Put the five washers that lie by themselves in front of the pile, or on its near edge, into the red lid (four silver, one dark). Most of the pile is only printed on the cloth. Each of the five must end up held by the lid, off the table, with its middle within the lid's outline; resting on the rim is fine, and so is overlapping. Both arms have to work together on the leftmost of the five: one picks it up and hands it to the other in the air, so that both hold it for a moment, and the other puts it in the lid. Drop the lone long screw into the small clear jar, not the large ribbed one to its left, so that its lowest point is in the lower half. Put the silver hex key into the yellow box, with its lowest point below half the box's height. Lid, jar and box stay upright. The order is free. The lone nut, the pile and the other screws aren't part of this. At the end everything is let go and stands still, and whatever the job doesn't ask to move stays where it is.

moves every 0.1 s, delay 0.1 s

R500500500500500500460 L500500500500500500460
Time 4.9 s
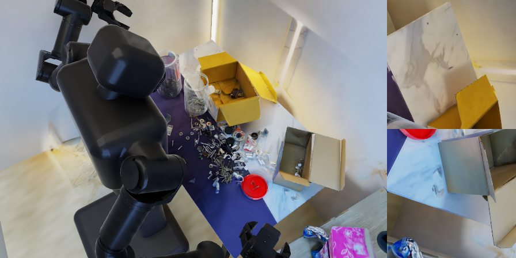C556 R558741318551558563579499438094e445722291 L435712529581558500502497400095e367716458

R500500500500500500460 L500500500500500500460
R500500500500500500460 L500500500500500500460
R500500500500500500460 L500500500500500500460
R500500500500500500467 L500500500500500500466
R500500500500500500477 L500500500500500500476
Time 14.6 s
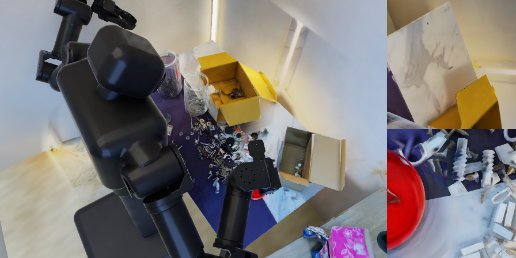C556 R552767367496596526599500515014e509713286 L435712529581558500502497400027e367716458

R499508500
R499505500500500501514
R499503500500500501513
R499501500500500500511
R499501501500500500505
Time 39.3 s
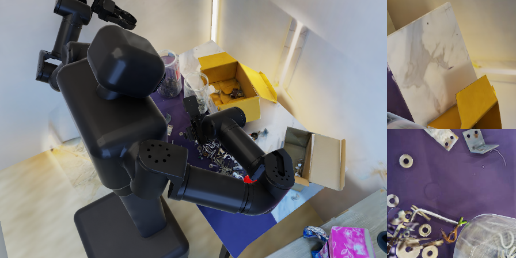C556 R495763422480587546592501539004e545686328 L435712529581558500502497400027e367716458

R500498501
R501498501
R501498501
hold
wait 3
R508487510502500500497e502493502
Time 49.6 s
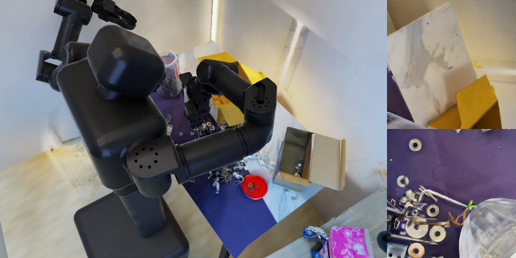C556 R502740430492599515593502536006e540657362 L435712529581558500502497400026e367716458

R511410511513503503500e504445464
R504440505509501501500e500465476
R501475502504500500500e499485490
R499496500
hold
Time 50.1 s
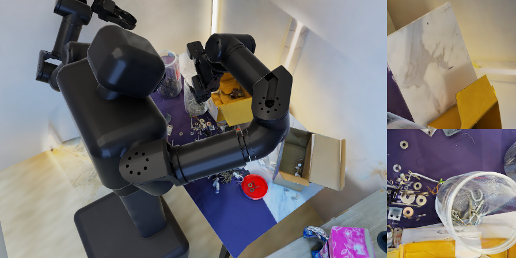C556 R504719431491596525594500535006e541643354 L435712529581558500502497400026e367716458

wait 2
R498503522504501502500e499506508
R491505568514502505500e495518527
R482506600520503509500e491528540
R481503582516502508500e490525535
R491502537507501504500e495513516
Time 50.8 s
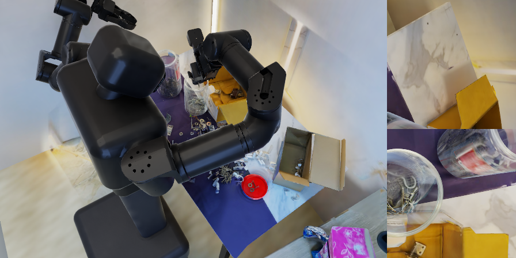C556 R500721462485587546595499532006e540648362 L435712529581558500502497400026e367716458

R498500509
hold
hold
hold
R499502502
R499503502
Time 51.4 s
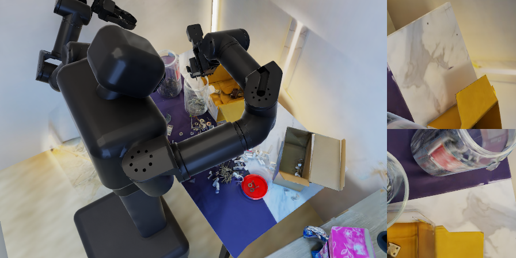C556 R499721465484586548595500532006e538650365 L435712529581558500502497400026e367716458

R498504502
R498504502
R498505502
R499505502
R499506502
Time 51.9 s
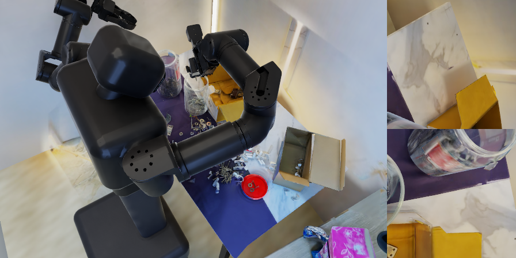C556 R499722466484586548595500532006e538651366 L435712529581558500502497400026e367716458

R499505502
R499504500500500500521
R499502500500500500521
R500502499500500500517
R500502499499500500507
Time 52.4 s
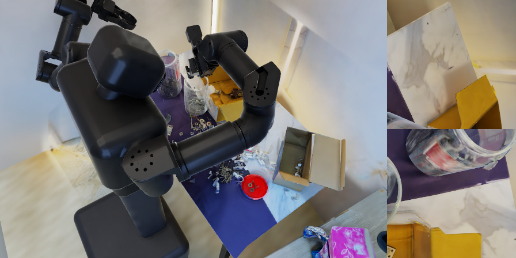C556 R499723467484586548595500532024e538652367 L435712529581558500502497400026e367716458

hold
hold
hold
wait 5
R502496494e503497493
R505487477500500499500e509489479
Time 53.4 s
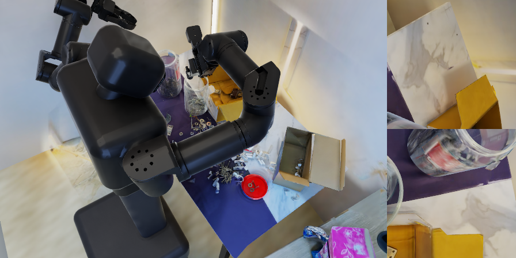C556 R499723464484587547595501532026e539650362 L435712529581558500502497400026e367716458

R509478457501500497500e514481461
R508475446501500496500e515478451
R504477449501499496500e510480454
R501484465e505487468
R500492485e502494486
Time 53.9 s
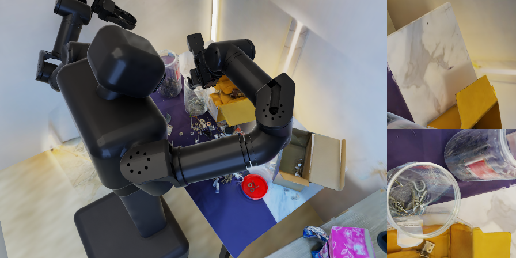C556 R501714443487587547595496532026e543644349 L435712529581558500502497400026e367716458

R500498497
hold
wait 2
R501512500500501499500e501506502
R500546499499502499500e505524505
R491587490e508547507
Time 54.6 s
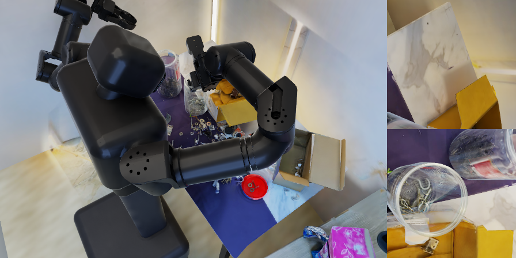C556 R503719444490587549595493530026e544649346 L435712529581558500502497400026e367716458

R472610476497500503500e507563506
R452607464498498505500e503567503
R444584460499497507500e499559500
R455551468499498506500e497539498
R479521485499499503500e498517500
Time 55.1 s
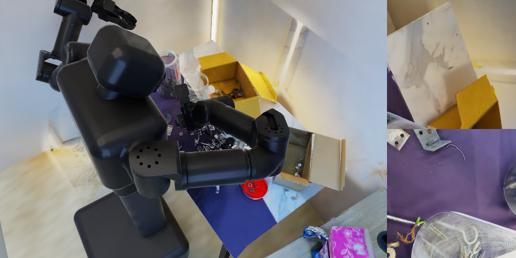C556 R485763430484586548595499532026e546671348 L435712529581558500502497400026e367716458

R494505497
hold
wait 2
R500504500
R500509500
R499513498
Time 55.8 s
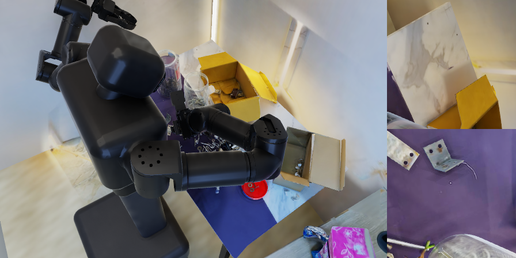C556 R484766430484586548595499533026e545676348 L435712529581558500502497400026e367716458

R499514498
R499509498
R500506498
R500505499
R500507499
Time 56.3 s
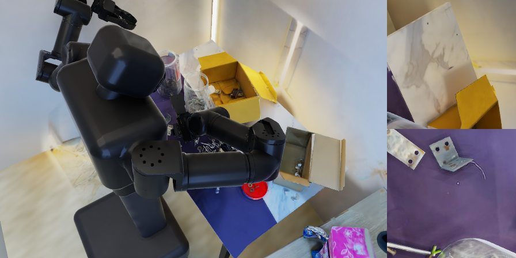C556 R484769430484586548595500533026e545678348 L435712529581558500502497400026e367716458

R499506499
R499504499499500500482
R499502499500500500482
R501502499500500500486
R502502498499501500495
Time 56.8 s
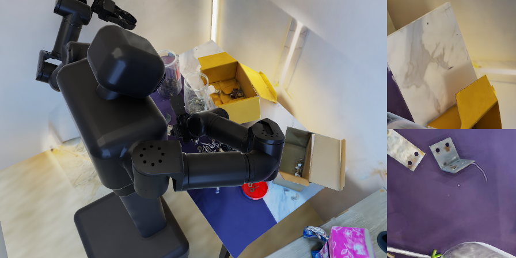C556 R483770430483586549594500533014e545679348 L435712529581558500502497400026e367716458

R501502498499501500495
R501502498499500500495
R501496498
R501490498
R501485500
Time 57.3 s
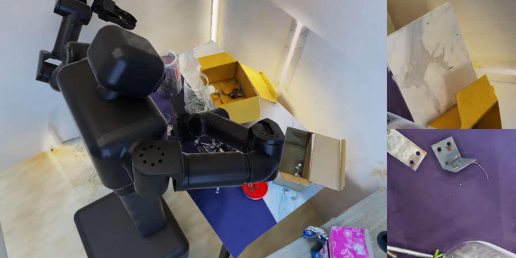C556 R483770429483587547595501532014e545678348 L435712529581558500502497400026e367716458

R501482503
R501488502
R500488502
R500485501
R500488502
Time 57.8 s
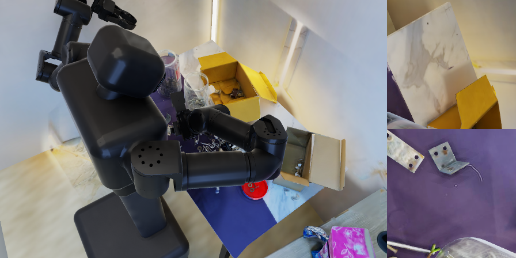C556 R483763429483587547595501532014e546675348 L435712529581558500502497400026e367716458

R501494502
R500497501
R500497501
R500497501
R500498501
hold
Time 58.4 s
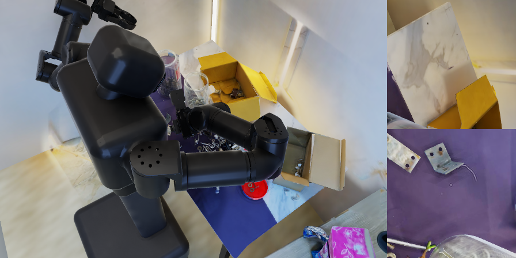C556 R483762429483586547595500533014e546674347 L435712529581558500502497400026e367716458

hold
hold
R503499501501501500490e501501497
R511498501501504502490e502503487
R523497500502507504490e504507473
R536498497503511505490e504510459
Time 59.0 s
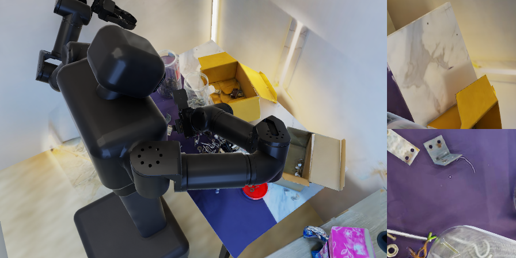C556 R488761430484585550596502528014e546674340 L435712529581558500502497400026e367716458

R548499491503514505490e502512448
R557501483503516505490e498511439
R566503472502517504490e492509433
R571505460501518502490e486506430
R573507449500519501490e479501431
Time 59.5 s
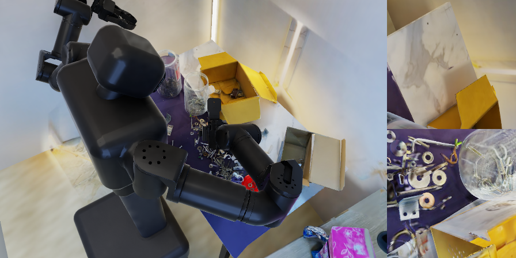C556 R520761418494582557600507500014e543677311 L435712529581558500502497400026e367716458

R570508439498518500490e474496434
R565508431496517498490e470492440
R558507428495516497490e468488447
R547505430495514497490e468486455
R536503438495511498490e472486465
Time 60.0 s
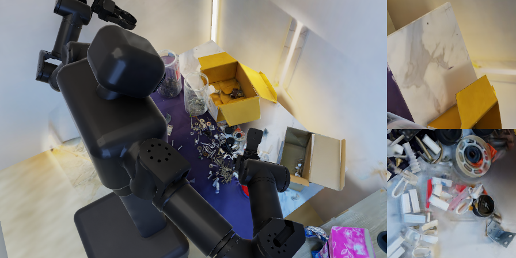C556 R552764384513585552596503471014e530674283 L435712529581558500502497400026e367716458

R524501451496508498490e478488476
R514501470497505499490e486492486
R504501488e495497495
R500501498
R499502499
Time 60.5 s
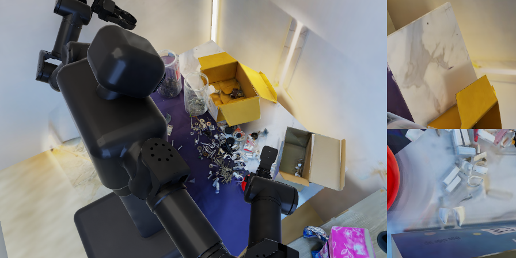C556 R558764371518586547593500464014e523670274 L435712529581558500502497400026e367716458

R500502499
R500502499
R499502499
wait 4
R500504500
R500508500
R500506499
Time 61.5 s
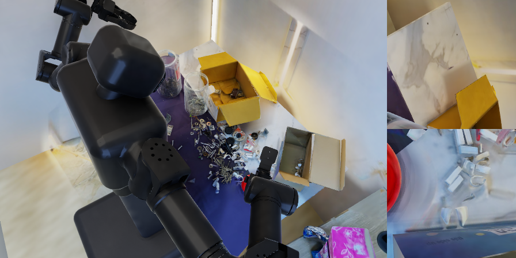C556 R558766370518587547593500464014e523671275 L435712529581558500502497400026e367716458

R500506499
R501507500
R499507500
R499503500500500500514
R500501500500500500513
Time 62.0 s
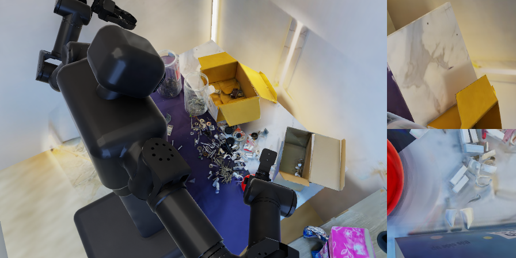C556 R558768371518587547593500464015e524672275 L435712529581558500502497400026e367716458

R500501499500500500511
R501501499500500500505
hold
hold
hold
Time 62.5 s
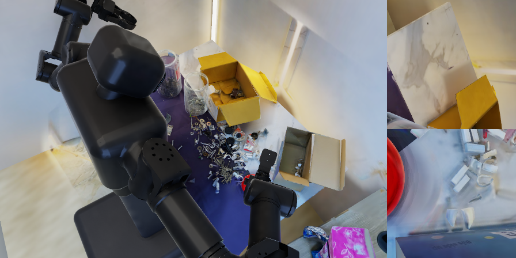C556 R558768370518587547593500464026e524671275 L435712529581558500502497400026e367716458

hold
R500494500
R500488500
R501488501
R502487502
R501485501
R502487502
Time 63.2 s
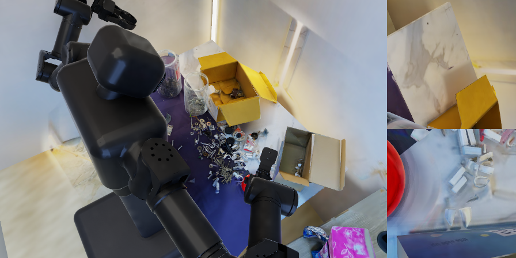C556 R558764370518587546593501464026e523670274 L435712529581558500502497400026e367716458

R501493502
R500497501
R501498501
R501498501
R501498501
R501498500
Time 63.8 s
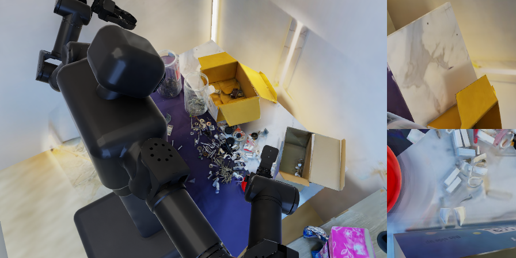C556 R558762370518587547593500464026e522670274 L435712529581558500502497400026e367716458

hold
hold
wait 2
L499500496501501501500e496498498
L496501485502504505500e487492491
L493503471504507509500e475483483
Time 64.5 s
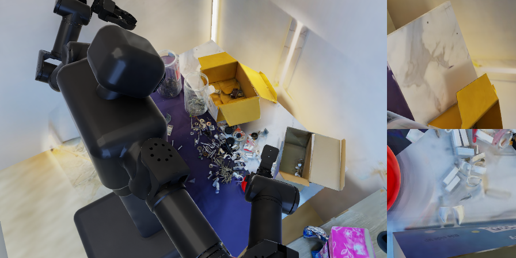C556 R558762370518587547593500464026e522669274 L435712527580560498499498400026e364713456

L491504458505510513500e466473476
L491506449504513515500e463465474
L493507446503515516500e465459476
L494508447502514515500e471459478
L495508455501512512500e478464483
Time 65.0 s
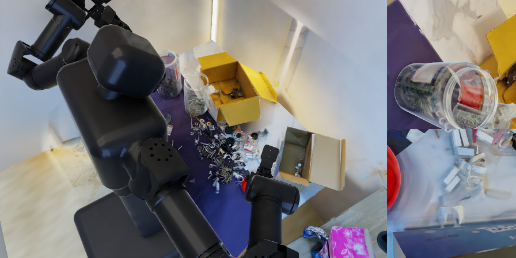C556 R558762370518587547593500464026e522669274 L432715502563577487477502403026e351700447

L496506471500508508500e487476489
L497503488500503504500e495489496
L499500497
hold
hold
